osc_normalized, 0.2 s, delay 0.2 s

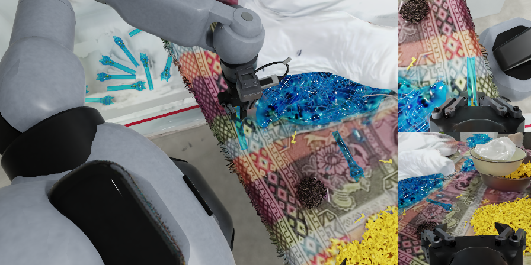R 298 -315 162, 79 25 -57, 28 -96 -2, 90. L 308 106 37, -14 -31 -94, -92 38 1, 15. Camera 104 -14 1010, 11 15 -98, 81 -58 0

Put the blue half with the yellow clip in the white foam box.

[0.000, 0.000, 0.000, 0.000, 0.000, 0.000, -1.00, 0.002, 0.057, 0.070, 0.000, -0.004, 0.002, 1.00]
